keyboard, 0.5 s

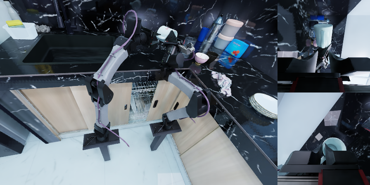R 228 223 721, 31 -67 68, 56 71 44, 11. L 137 251 693, 66 6 75, 4 -100 5, 40. Camera 416, 8 72 69, 99 -11 0

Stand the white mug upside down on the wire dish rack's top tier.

R> x11 L> d13 w24 l1
